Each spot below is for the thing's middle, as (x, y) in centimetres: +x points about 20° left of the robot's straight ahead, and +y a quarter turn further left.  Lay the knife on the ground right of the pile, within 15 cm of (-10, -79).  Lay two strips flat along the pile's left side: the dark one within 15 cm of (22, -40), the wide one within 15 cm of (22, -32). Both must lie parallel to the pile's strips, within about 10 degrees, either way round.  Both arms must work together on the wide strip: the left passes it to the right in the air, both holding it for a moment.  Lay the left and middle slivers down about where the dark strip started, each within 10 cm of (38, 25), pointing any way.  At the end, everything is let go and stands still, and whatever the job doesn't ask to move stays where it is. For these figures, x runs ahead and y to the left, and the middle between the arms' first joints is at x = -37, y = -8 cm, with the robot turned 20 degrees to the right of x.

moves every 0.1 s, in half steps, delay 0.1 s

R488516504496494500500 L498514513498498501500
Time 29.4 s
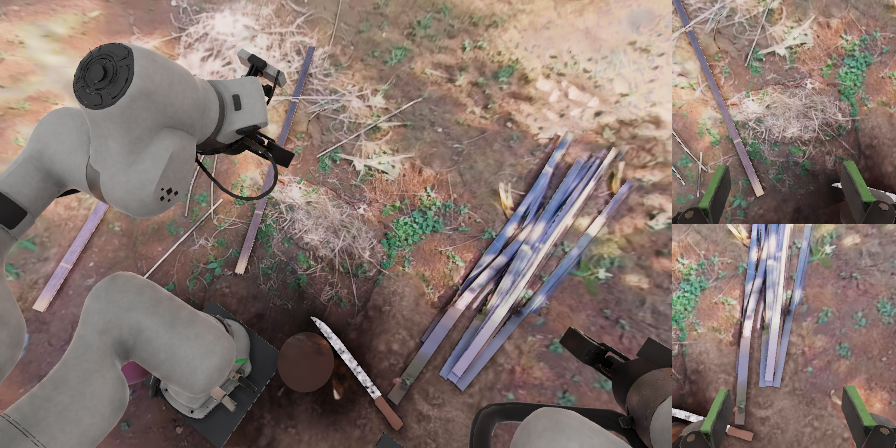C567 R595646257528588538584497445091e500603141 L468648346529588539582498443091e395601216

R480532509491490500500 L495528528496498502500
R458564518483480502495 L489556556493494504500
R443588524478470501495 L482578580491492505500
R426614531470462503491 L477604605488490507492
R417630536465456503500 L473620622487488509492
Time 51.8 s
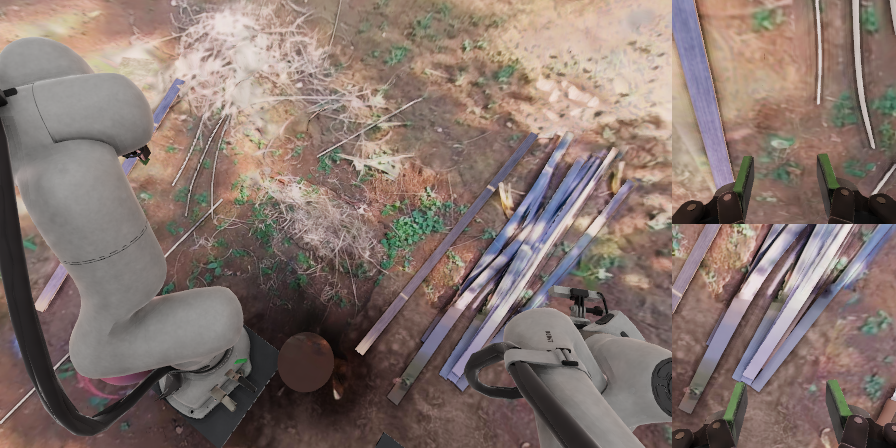C567 R601708268503596526599500489069e530576189 L345737399497600503594504465056e406604322

L335556560502496499505
Re495500512 L373582555502496499500
Re495500512 L408602549502496499500
R504502498 L450598543
R504502495 L475584538
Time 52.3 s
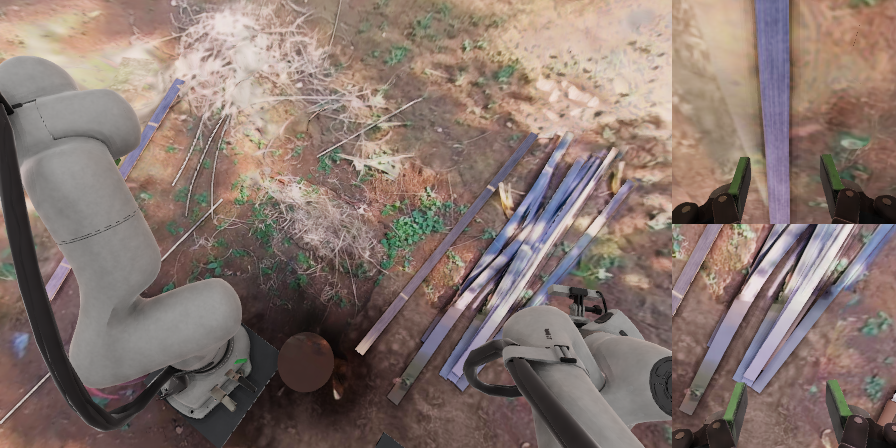C567 R601708268503596526599500488069e529576189 L323749403496600502595504470061e395618329

R504502495 L487562534
R503502496 L488544529506502499500
R503502496 L486526525507502501500
R501504497 L485514522507502501500
R503504496 L485508522507502501500
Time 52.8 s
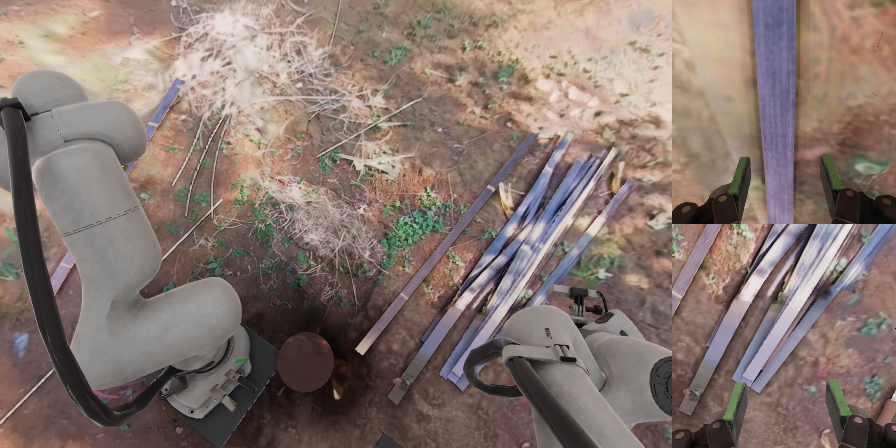C567 R601708268503596526599500488069e529576190 L323758405497600501595503470061e392627332

R503504496 L486504521507502501500
R503504496 L488504520505502502500
R503504496 L489506517505502502500
R503504496 L491506516505502502500
R501502497 L491506516505502502500
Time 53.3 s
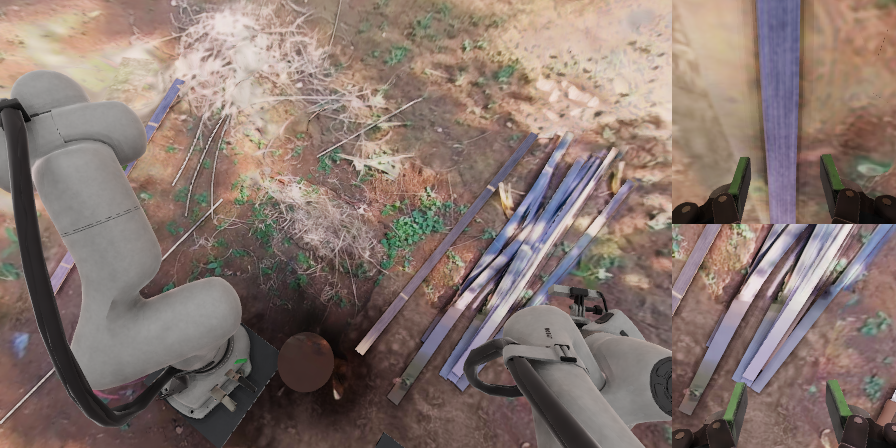C567 R601708268504596526599500488069e529576190 L322757405497600502595504470061e392627332

L491506516505502502500
L491506516505502502500
L491506516505502502500
L491506514
L492506511
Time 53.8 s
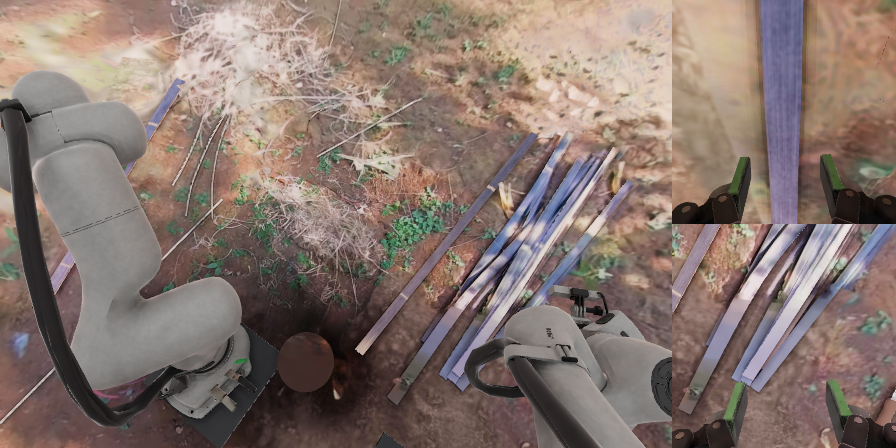C567 R601708268503596526599500488069e529576190 L322758406496600503595504470061e392628332

L494504506
L495502503
hold
hold
L497498499
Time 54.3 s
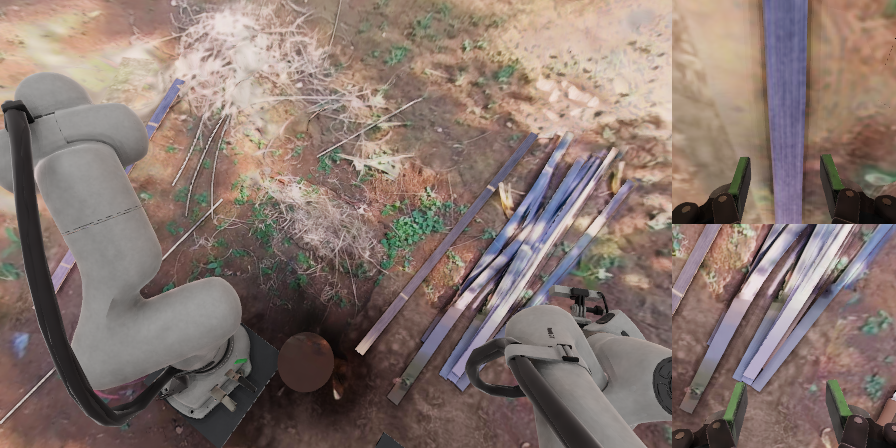C567 R601708268503597526599500489069e529576190 L322758407496600504595505469061e391629333

L498498496
L498498496
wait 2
L501512497499502498500
L501528497501502497500
L501542497501504497491
L501552502503504496491
L502550504504502498495
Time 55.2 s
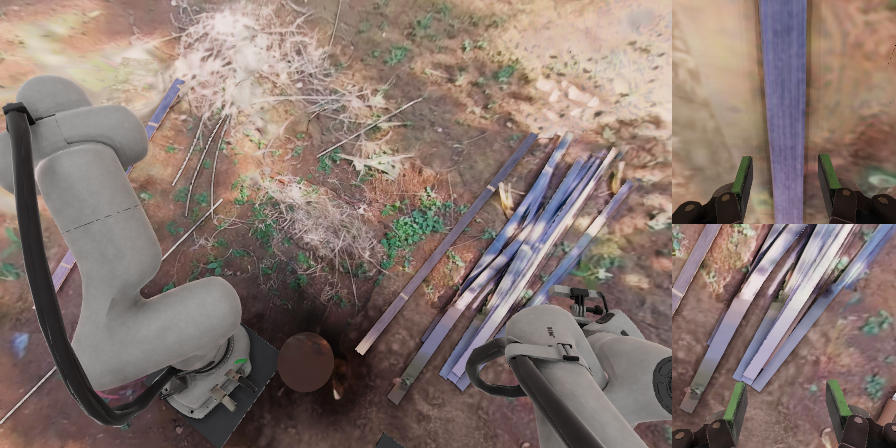C567 R601708268502597526599501489069e529576190 L321763406497600504594504468052e391631333

L501544506
L501532506
L500522509
L500516509
L502512508
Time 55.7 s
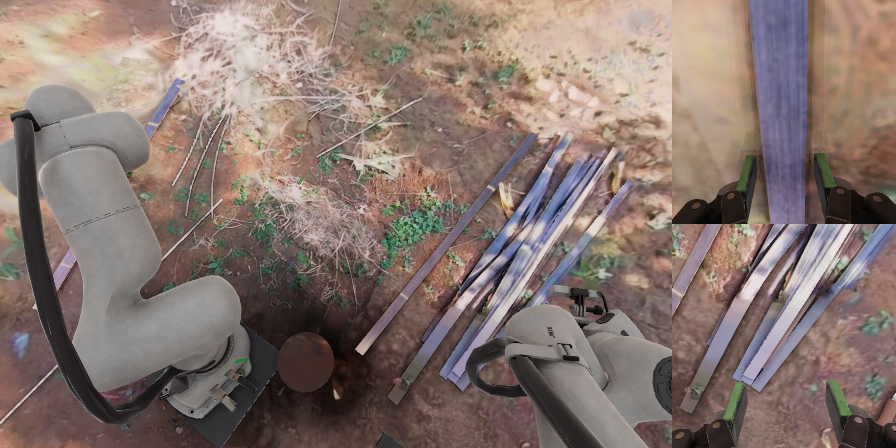C567 R601708268502597526599501489069e529576190 L321769406497600505594504467052e389636334

L501510506
L503510505
L503506505
L503504505
L502502504501500497460
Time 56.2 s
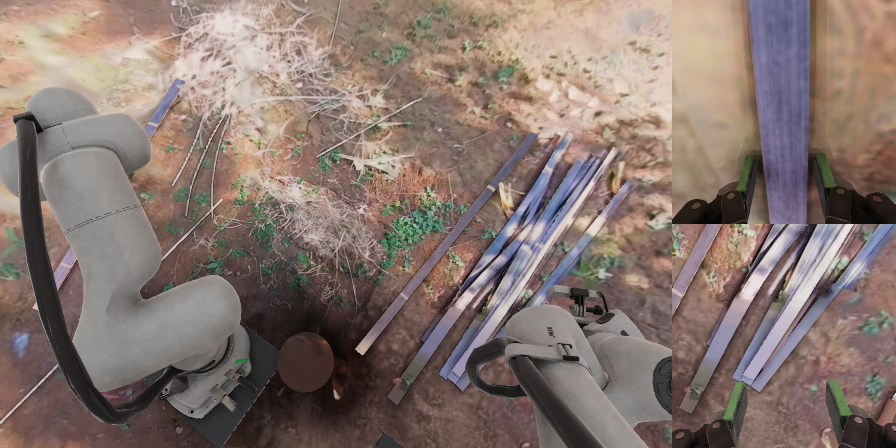C567 R601708268502597526599501489069e529576190 L321771406497600505594504467052e389637334

L502502504501500497460
L502502504499500498460
L503502501499500498462
L503502501499500498463
L503502501499500498463
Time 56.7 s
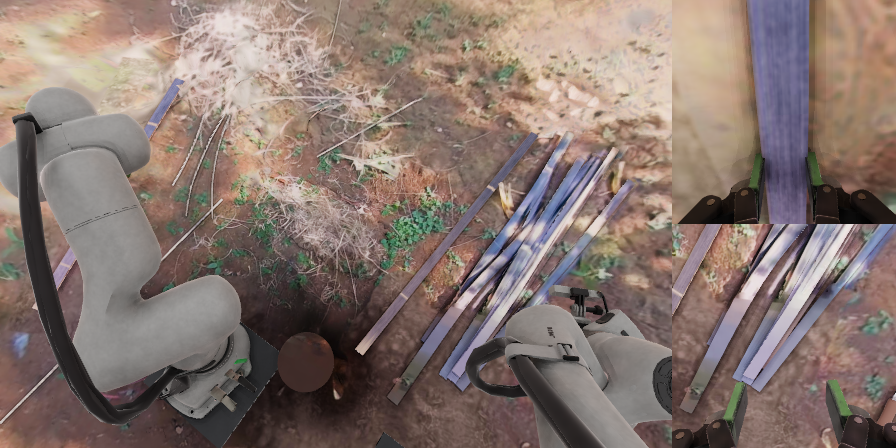C567 R601708268502597526599501489069e529576190 L321771407497600505594504467037e388637334

hold
hold
hold
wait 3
L503484501
L503466501
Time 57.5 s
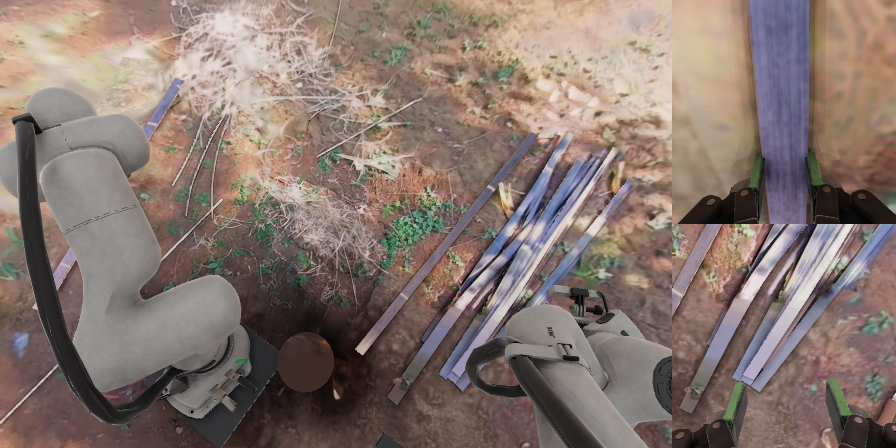C567 R601708268502597526599501489069e529576190 L321770407498600505595503468037e388637334

L507434508500498500490
L507406512498496501490
L523370526497490499490
L542346539496484500490
L573358556494480501490
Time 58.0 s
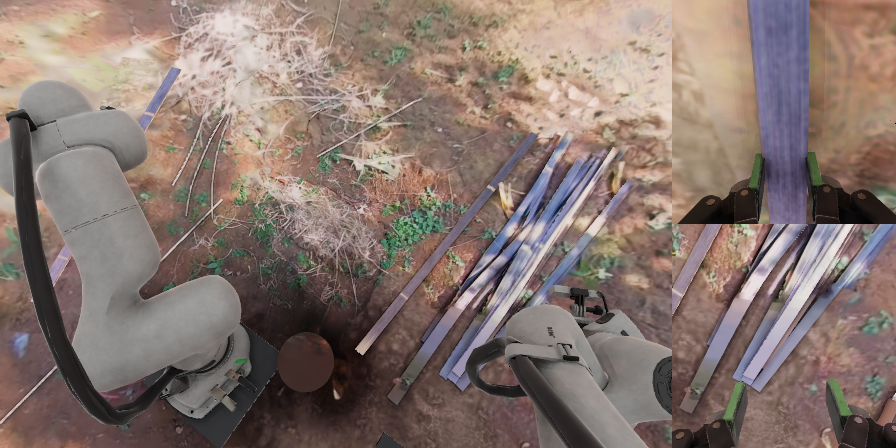C567 R601708268502597526599501489069e529576190 L323758413500600507595502470037e391632334

L601378568493480504490
L624414574493478504490
L635440573493478504490
L639454564493476504490
L639458555493476504490
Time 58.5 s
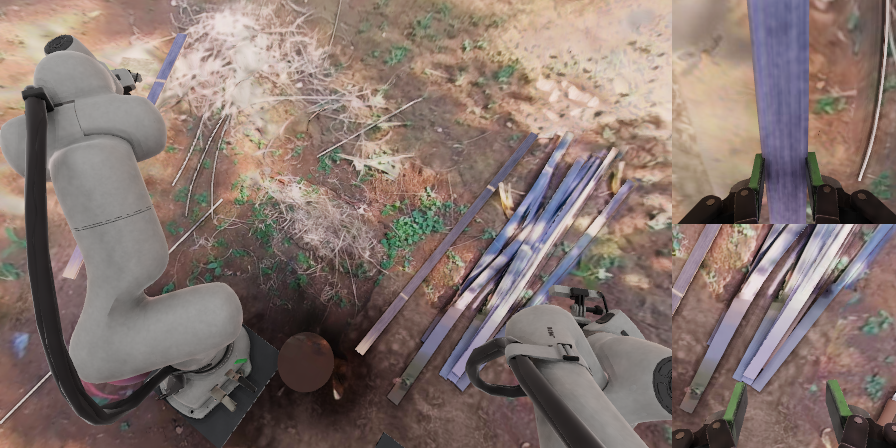C567 R601708268502597526599501489069e529576190 L347744431501600506598501480037e403625336

R487500514 L639456543493476504490
R473498526500496500500 L643454534493476504490
R446496552502494499500 L646452519494476506490
R425494575504492500500 L651452510494476506490
R398490601507490501500 L653454492494476506490
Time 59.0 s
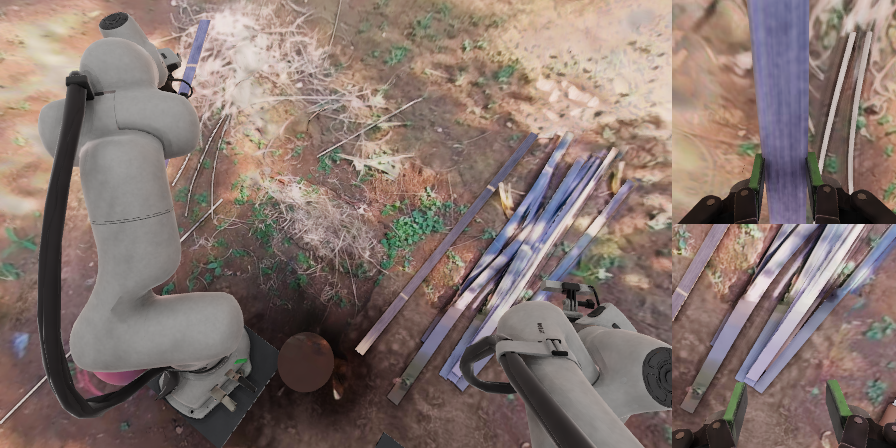C567 R596708273502597526600499494069e529576191 L378740443501600505600499492037e416624339

R381488617508490502500 L656456477494476506490
R374490625509490504500 L655458459494476506490
R373492627509490504500 L655458450496476505490
R375498627508490507500 L651458439496476505490
R376502628507490508500 L648458434498478505490
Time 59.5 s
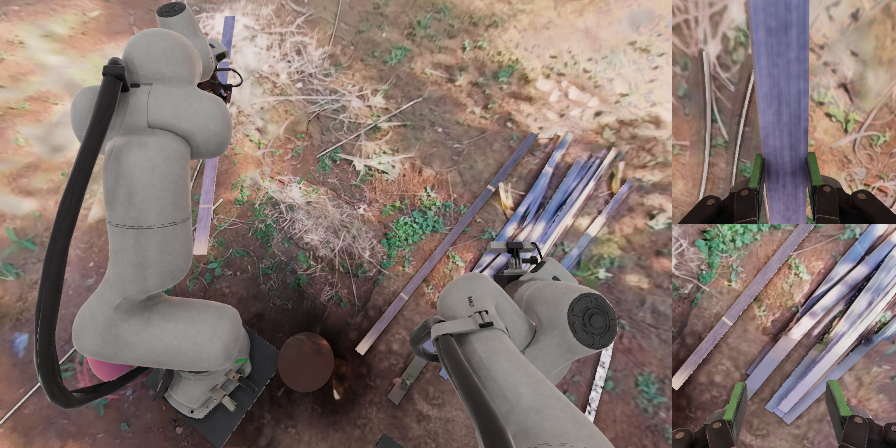C567 R574705294500595530600498505069e528576194 L411737443502600502600498504037e431618337

R377506630507490508500 L644460427498478505490
R376512633507490508500 L644462422501478506490
R377518635507490508500 L640464415501478506490
R380524635506488506500 L639466411501480506490
R381530637506488506500 L637466408502480504490
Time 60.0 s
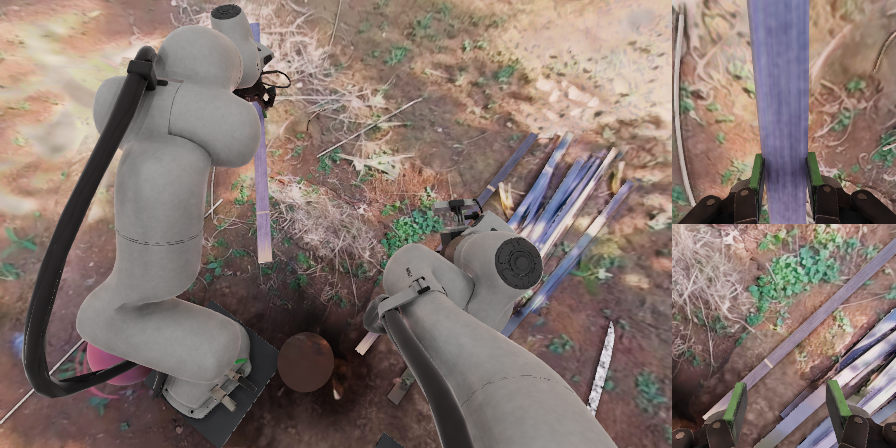C567 R551704317496594534599499516069e532577205 L444735434501600500599499514037e444611330

R382536639506488506500 L634468407502478504490
R382546639507486508500 L633470405503478505490
R382552639507486508500 L632472408503480505490
R385562640505484509500 L630484412505480504490
R390570641504484507500 L626498418504480503490
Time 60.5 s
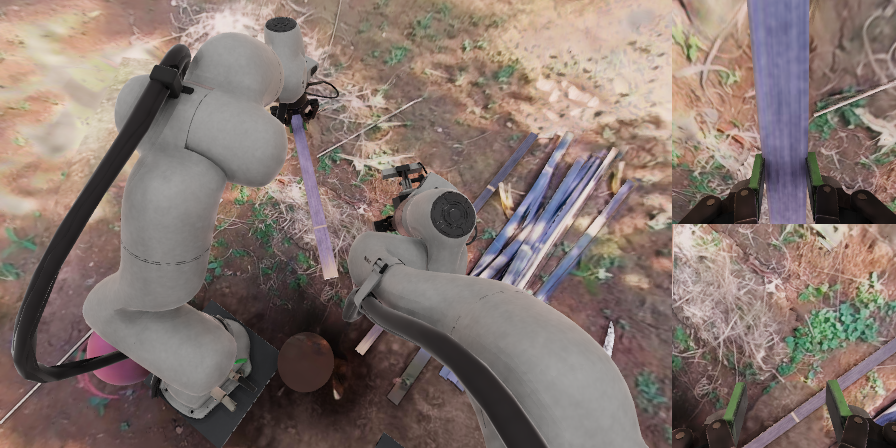C567 R529709340490592538596499528069e539584224 L475734420501600498597500523037e455606323

R403580636505486504500 L605516430504478503490
R416588630505488504500 L589530441505480502490
R432594614504492503500 L558538460505482502490
R445596605 L539544475505484502490
R461588587 L516528487505486502490
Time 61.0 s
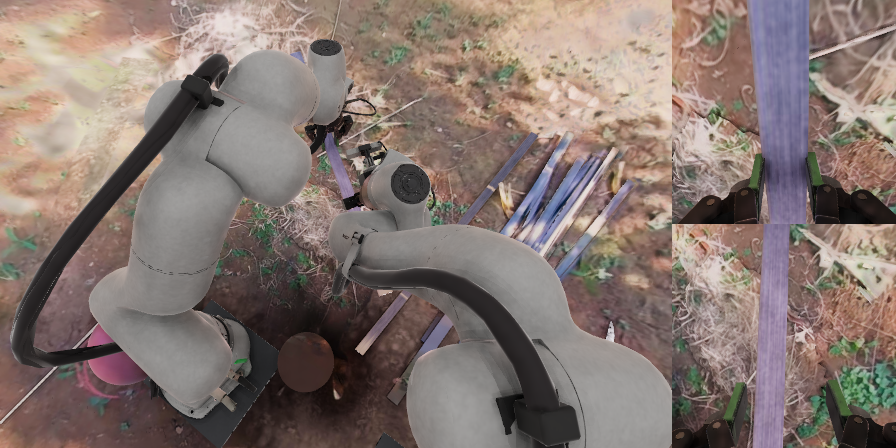C567 R513721360484591539593500537069e541596244 L494740410500600498595501531037e463607319

R471576573 L502512495504488500490
R482552551 L497496499504490500490
R489532533 L496488502506492499490
R493516520 L497486504506494499490
R495508512 L496486502506494499490
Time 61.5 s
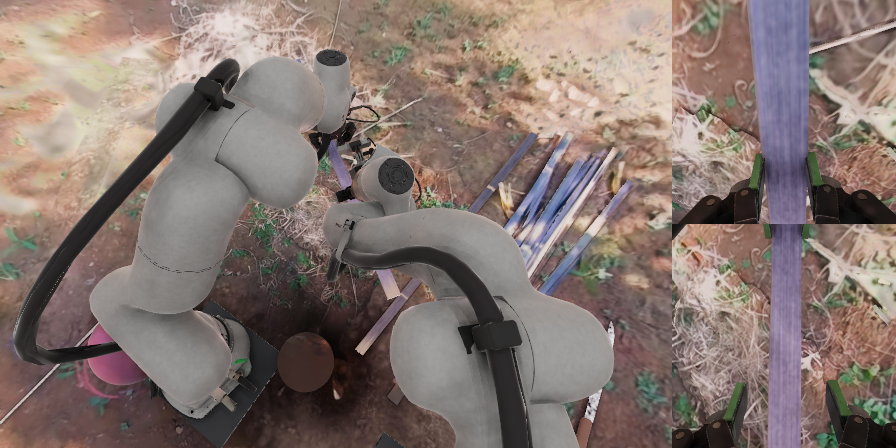C567 R510730368483590539593501538069e539605254 L495743409500600498594501533037e464609320

R495508507 L496488502504494500490
R496510505 L496488502504494500490
R495510503 L496488502504494500490
R495510503 L496488502504494500490
R495510503 L496488502504494500490
R495510503 L496488500504494500490
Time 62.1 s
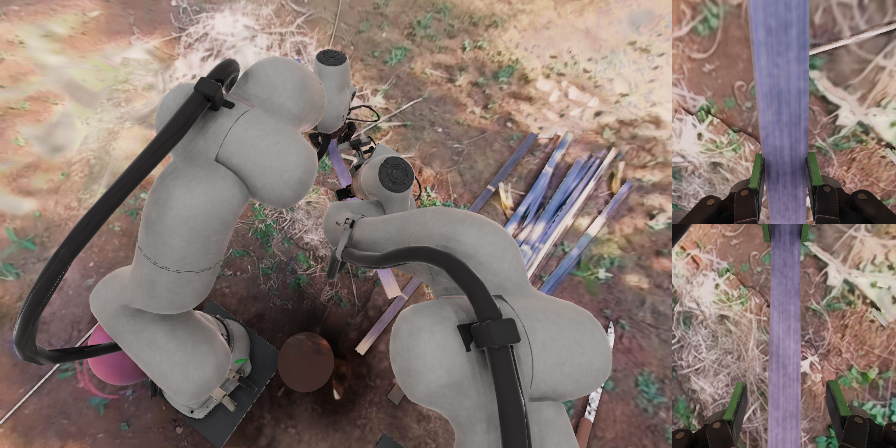C567 R510730368483590540593501538069e539606254 L495743410500600498594501534037e465609319

R495510503 L496488497
R494510501 L496490493
R495508503 L498490492
R498506501 L497492490
L495492491
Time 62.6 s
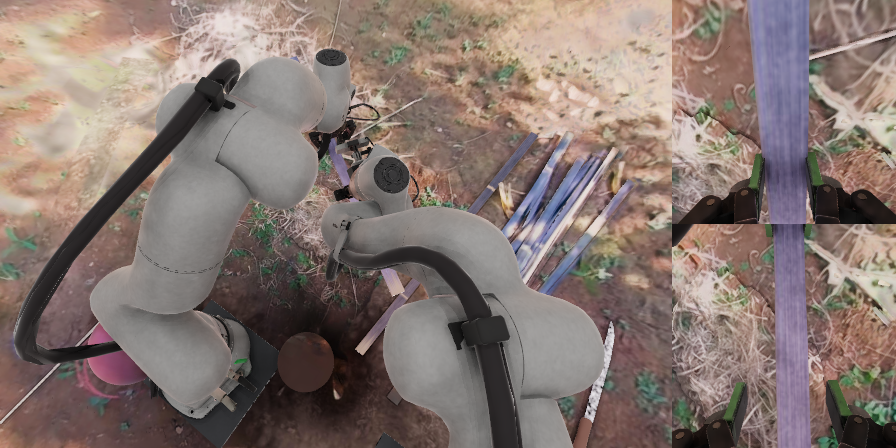C567 R509731369484591539593500537069e538606254 L495743410500600499593500536037e465609319

L495492491
L495492491
L495492491
L497492490
L497492490
R498514513 L498494492
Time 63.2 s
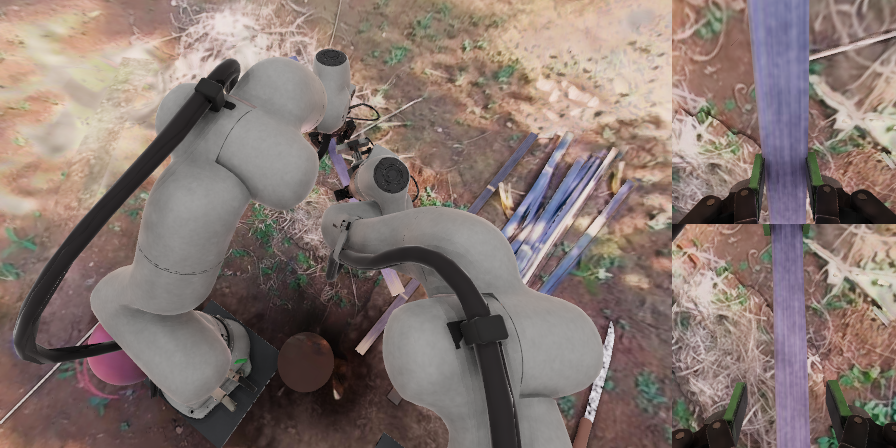C567 R510731369485591539593500536069e538607255 L495742410500600500593500536037e465608319

R494526523 L497496495
R490544537500500500493 L497498495
R488556545500500500493 L498498496
R488556545500500500493
R489550542
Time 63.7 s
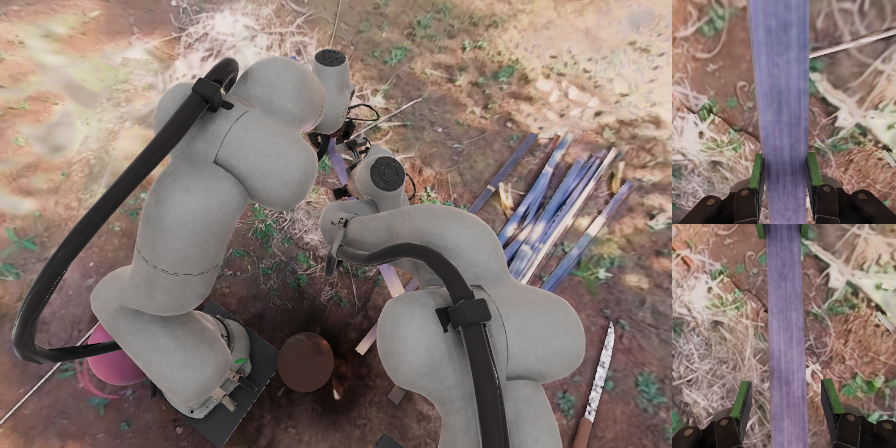C567 R508738373485591539593500536061e536612259 L494742409500600500593500536037e465607318

R491542534
R493536529
R497522520
R499512514
R500502509500502500460
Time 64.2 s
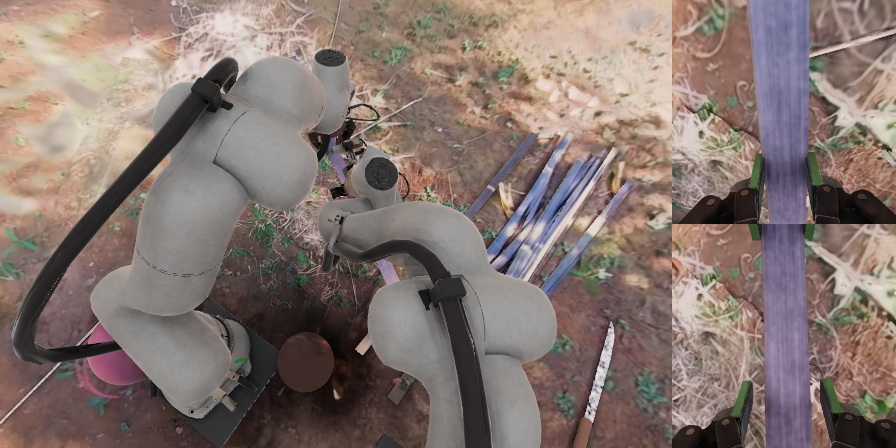C567 R507744377485591539593500537060e535619263 L494742409500600500593500536037e465607318

R501498506500502500460
R502496504498500501460
R501498502498500501460
R502498499498500501462
R502500499498500501462
